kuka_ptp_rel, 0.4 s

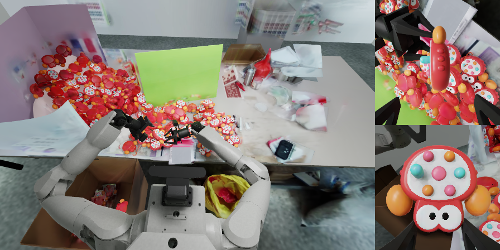R joints -57 -33 66 89 -67 -27 59, 534 115 174, -36 92 -13, 88 29 -37, 50. L joints 52 64 -35 -119 3 -9 81, 517 202 278, 26 -51 -82, -48 67 -57, 80. Camera -85 -24 1097, 63 0 -78, 4 -100 2

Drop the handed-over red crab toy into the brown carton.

R: GRIP(35.4)
L: PTP_REL {A1 -1.80, A2 -2.23, A3 -2.87, A4 0.50, A5 -4.90, A6 0.27, A7 -2.84}
L: GRIP(68.5)
